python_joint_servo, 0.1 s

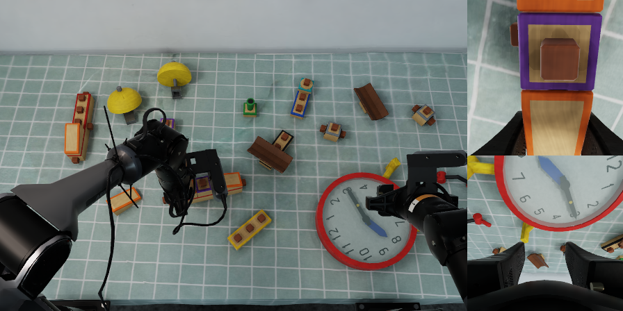R joints 3 55 -30 -7 37 8, 234 -297 138, 52 -3 -85, -2 100 -4, 47. L joints -36 103 -63 -3 55 43, 263 111 52, -1 0 -100, -97 -24 1, 31. Camera -7 -3 852, 40 0 -92, 1 -100 0
right.servo_j([0.059, 0.967, -0.526, -0.125, 0.653, 0.133])
right.gripper.move(0.047)
left.servo_j([-0.630, 1.800, -1.102, -0.057, 0.953, 0.746])
left.gripper.move(0.031)

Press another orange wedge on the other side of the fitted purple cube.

right.servo_j([0.035, 0.951, -0.534, -0.108, 0.649, 0.098])
right.gripper.move(0.048)
left.servo_j([-0.630, 1.801, -1.102, -0.058, 0.953, 0.746])
left.gripper.move(0.055)
